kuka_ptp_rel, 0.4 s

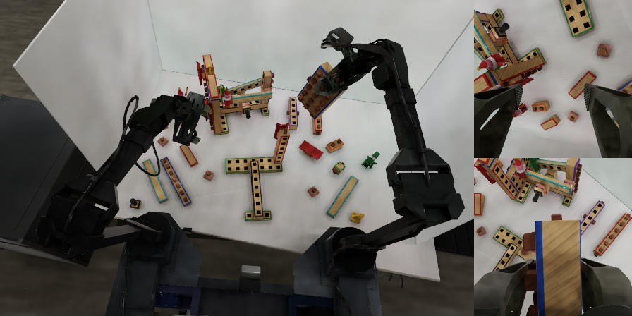R joints 3 -5 -4 21 77 -36, 404 -183 393, 33 37 -87, 63 -77 -8, 43. L joints -17 -23 32 -8 55 -86, 309 171 292, 38 -22 -90, -86 26 -43, 65. Camera -197 31 996, 50 3 -87, 7 -100 1

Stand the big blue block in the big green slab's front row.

R: PTP_REL {A1 0.73, A2 0.62, A3 0.71, A4 1.36, A5 -0.18, A6 5.83}
R: GRIP(0.0)
L: PTP_REL {A1 -3.45, A2 0.53, A3 -0.75, A4 -0.32, A5 -1.48, A6 -8.12}
L: GRIP(65.1)
